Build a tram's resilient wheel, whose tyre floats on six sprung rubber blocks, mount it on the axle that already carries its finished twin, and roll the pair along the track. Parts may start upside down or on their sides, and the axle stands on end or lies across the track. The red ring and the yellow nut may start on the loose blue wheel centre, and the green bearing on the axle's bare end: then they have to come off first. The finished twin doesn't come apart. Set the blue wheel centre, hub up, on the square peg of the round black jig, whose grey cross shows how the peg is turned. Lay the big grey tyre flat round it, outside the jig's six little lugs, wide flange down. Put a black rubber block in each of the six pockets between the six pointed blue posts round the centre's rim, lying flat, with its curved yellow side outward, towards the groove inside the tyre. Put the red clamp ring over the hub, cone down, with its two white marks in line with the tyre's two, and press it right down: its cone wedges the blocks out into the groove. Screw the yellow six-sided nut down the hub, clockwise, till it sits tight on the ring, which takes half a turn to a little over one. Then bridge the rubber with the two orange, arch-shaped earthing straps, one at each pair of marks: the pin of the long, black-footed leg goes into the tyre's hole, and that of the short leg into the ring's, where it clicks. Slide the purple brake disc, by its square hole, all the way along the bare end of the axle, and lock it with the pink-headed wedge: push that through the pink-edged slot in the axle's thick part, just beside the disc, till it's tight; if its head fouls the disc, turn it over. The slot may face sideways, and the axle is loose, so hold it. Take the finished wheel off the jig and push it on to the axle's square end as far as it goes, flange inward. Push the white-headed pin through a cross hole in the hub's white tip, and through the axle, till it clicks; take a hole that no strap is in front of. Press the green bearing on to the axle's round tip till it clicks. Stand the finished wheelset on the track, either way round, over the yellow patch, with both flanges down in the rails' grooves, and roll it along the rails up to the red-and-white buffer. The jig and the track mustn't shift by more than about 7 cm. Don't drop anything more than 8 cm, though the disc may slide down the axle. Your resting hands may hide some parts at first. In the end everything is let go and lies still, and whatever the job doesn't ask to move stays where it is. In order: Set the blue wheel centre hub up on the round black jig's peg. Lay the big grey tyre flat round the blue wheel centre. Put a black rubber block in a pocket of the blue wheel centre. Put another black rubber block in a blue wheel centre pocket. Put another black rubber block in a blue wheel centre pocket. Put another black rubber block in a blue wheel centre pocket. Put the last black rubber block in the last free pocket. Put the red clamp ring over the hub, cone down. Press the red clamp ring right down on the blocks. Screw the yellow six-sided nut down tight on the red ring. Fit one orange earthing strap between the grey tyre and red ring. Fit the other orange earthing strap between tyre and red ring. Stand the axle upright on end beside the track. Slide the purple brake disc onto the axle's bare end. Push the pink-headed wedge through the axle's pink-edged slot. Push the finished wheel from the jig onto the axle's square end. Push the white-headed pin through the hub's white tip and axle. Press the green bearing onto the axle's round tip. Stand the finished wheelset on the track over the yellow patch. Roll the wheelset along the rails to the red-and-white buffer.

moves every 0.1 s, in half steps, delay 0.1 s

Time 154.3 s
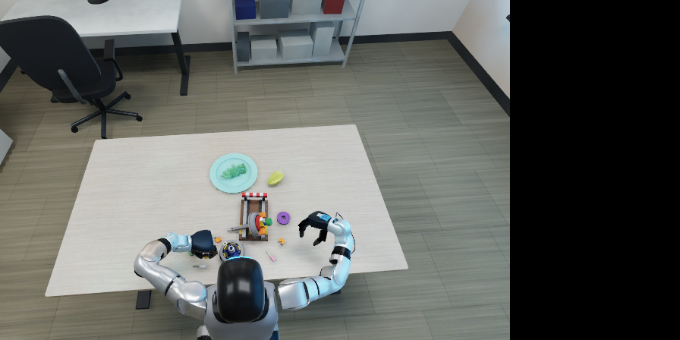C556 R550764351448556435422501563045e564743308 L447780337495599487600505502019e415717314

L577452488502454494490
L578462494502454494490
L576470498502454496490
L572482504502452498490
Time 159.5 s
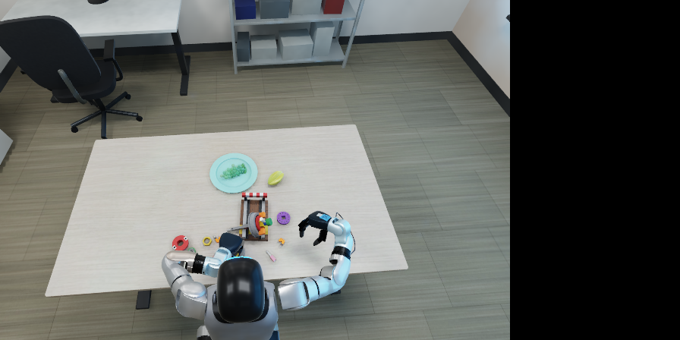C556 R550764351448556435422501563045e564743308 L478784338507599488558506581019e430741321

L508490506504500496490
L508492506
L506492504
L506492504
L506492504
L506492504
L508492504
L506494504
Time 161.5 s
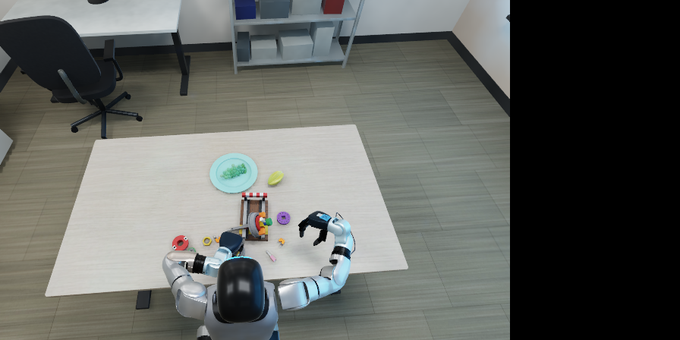C556 R550764351448556435422501563045e564743308 L479783339508599490557504582019e430742320

L502498504e495558446
L501492510508500500490e501554442
L499490512508500502490e505552440
L497490512508502502490e511548438
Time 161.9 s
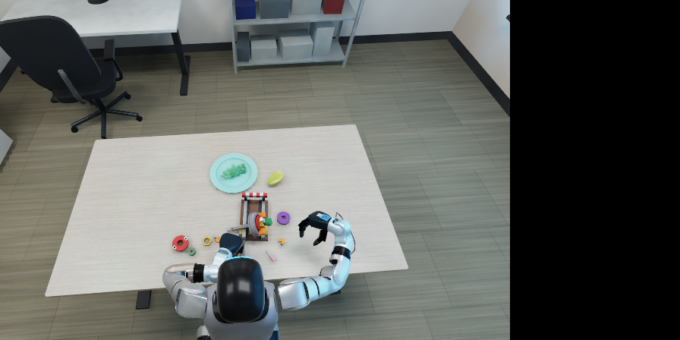C556 R550764351448556435422501563045e564743308 L480784338510599488557504582019e429751311

L497492510506502502490e513538449
L498494508
L498496504
hold
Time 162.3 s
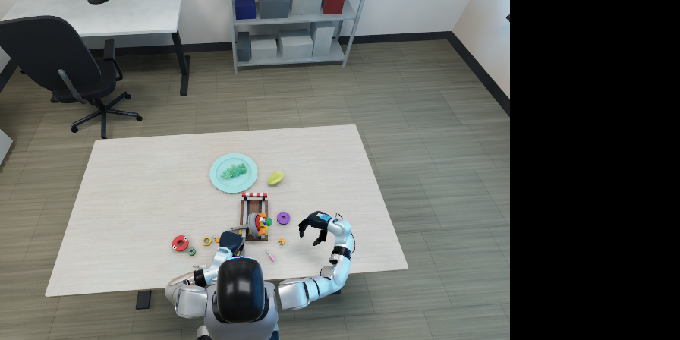C556 R550764351448556435422501563045e564743308 L480783340509599492557502582019e431757303

L502504494
L502504494
L502504494
L502504492
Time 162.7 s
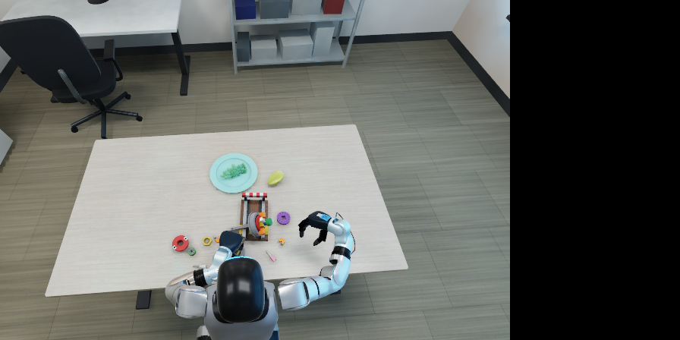C556 R550764351448556435422501563045e564743308 L479782340509599492557502582019e431757304

L502504492
L502504492
L502502492
L502502492
L502502494
L502502494
L502508494492502506490
L502514494483502511490
L500520496479500515490
L500524494477500515490
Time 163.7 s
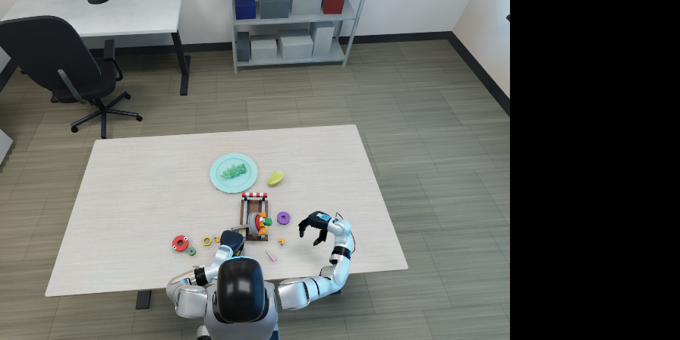C556 R550764351448556435422501563045e564743308 L479783340505599487557508582019e432757305

L498518492483500511490
L500512492490502505490
L500512492494502502490
L502516494
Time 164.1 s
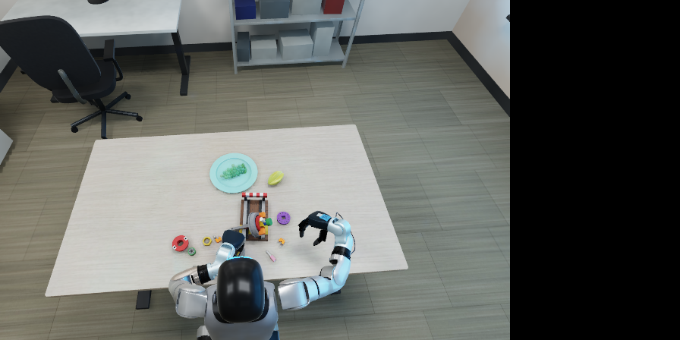C556 R550764351448556435422501563045e564743308 L479785340499598480556517581019e434756307

L502512494
L502508494
L506504498
L508504500
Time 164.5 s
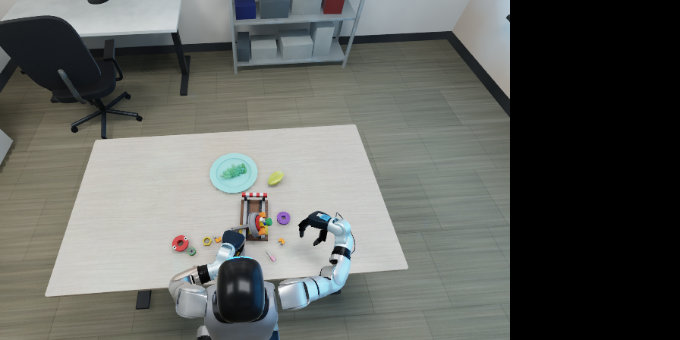C556 R550764351448556435422501563045e564743308 L479787340499598480556518581019e434756307

L506502500
L504500500
L500504496511500491490
L498508494523500483490
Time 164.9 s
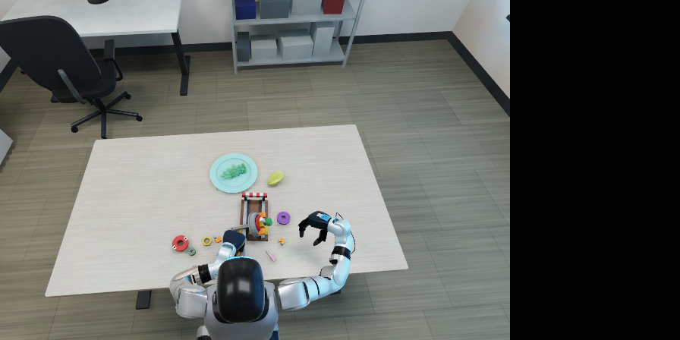C556 R550764351448556435422501563045e564743308 L480787341499598480556517581019e434757307

L502504494519502485490
L502502496508502494490
L502502496
L502502496
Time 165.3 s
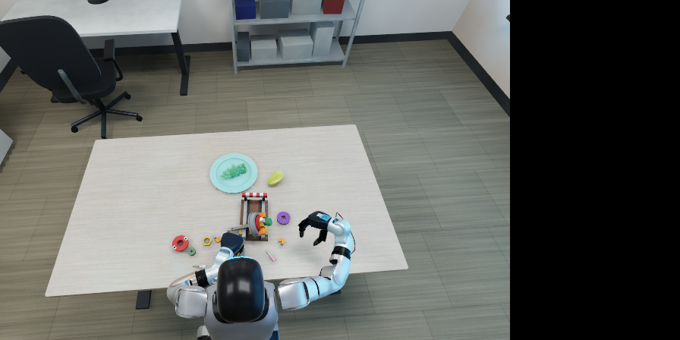C556 R550764351448556435422501563045e564743308 L479788340505599489557506582019e432758303

L502502496
L502502496
L502500496
L502500496
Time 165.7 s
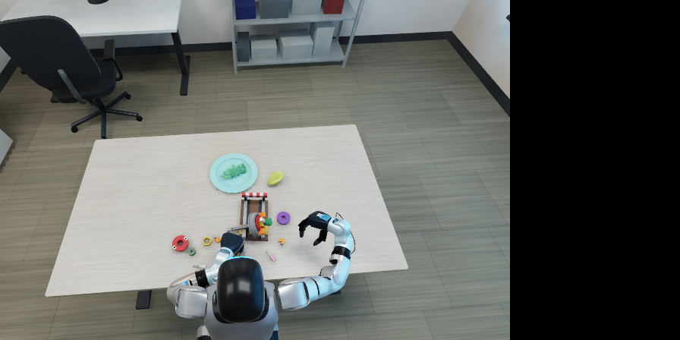C556 R550764351448556435422501563045e564743308 L479788340505599489557506582019e432758303

L502500496
L502500496
L502502496
L502500496
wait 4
L500504498
L500506498
L500506500
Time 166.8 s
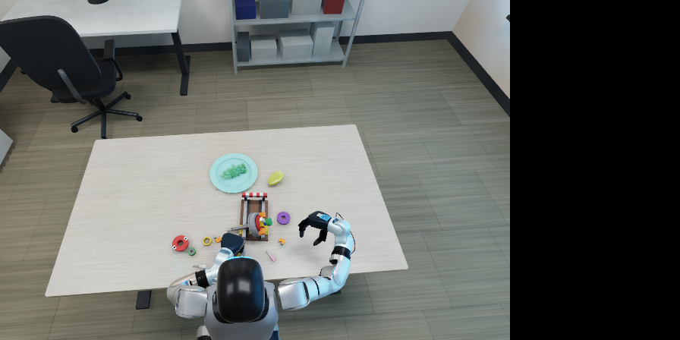C556 R550764351448556435422501563045e564743308 L479788340506599489557506582019e432758302

L500506500
L500506498
L498506498
L498506498
L500506498
L498506498
L498506498
L498506498
L498506498
L498506498
L500506498
L500504498
L500502500
L500500500500500500490
L500500500500500500514
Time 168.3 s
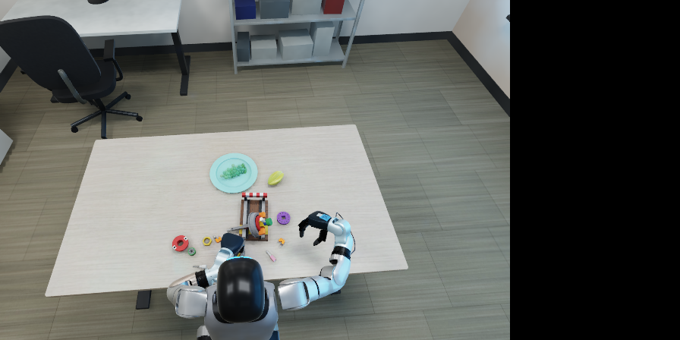C556 R550764351448556435422501563045e564743308 L480788340506599490557505582019e432758302

L502500500500500500509
L500500500500500500506
hold
hold
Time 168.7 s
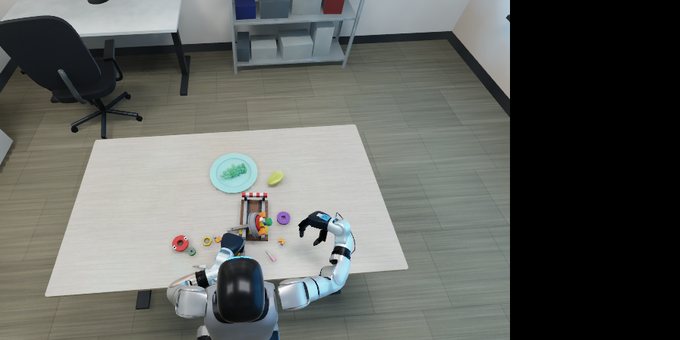C556 R550764351448556435422501563045e564743308 L480788340506599490557505582020e432758302

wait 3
L500500500500500500519
L500500500500500500519
L500500500500500500516
L500500500500500500512
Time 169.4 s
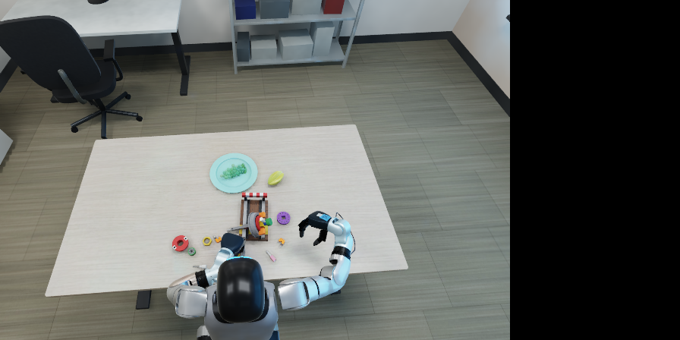C556 R550764351448556435422501563045e564743308 L480788340506599490557505582028e432758302

L500502500500500500509
L500502500500500500508
L500502500500500500507
L500502500500500500507
